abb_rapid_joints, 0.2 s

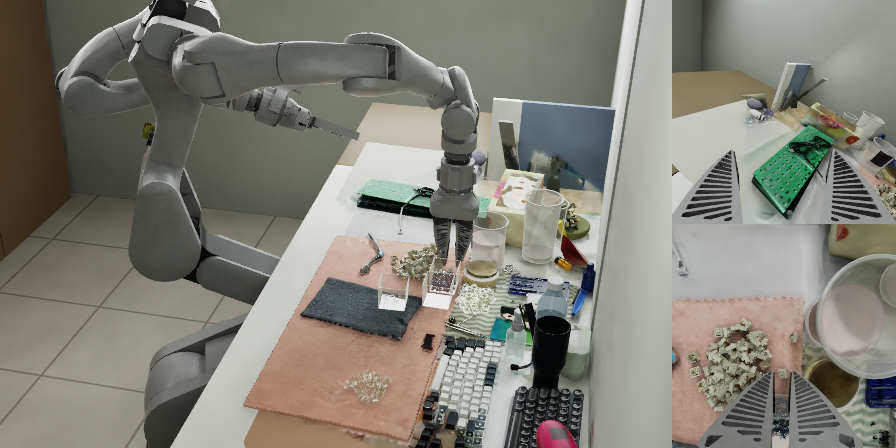R joints 33 -29 -124 -87 70 -59 30, 380 -163 35, 1 0 -100, 93 -37 0, 20. L joints 142 -17 -8 -167 -17 32 -11, 207 250 165, 92 -2 -39, 12 -94 32, 119. Base. Camera -76 -1878 1071, 10 87 -48, 99 -12 0
T_ROB_R: MoveAbsJ [33.5,-29.1,-124.4,-87.3,70.2,-58.6,30.1], vmax, fine, tool0;
T_ROB_R: g_MoveTo 19.7;
T_ROB_L: MoveAbsJ [142.1,-17.4,-8.4,-167.2,-16.7,31.8,-11.2], vmax, fine, tool0;
T_ROB_L: g_MoveTo 119.2;
Set_base [0.0,0.0,0.0];

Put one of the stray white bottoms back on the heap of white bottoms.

T_ROB_R: MoveAbsJ [32.9,-29.1,-124.6,-86.8,70.2,-58.2,29.7], vmax, fine, tool0;
T_ROB_R: g_MoveTo 20.1;
Set_base [-0.1,-0.1,0.0];
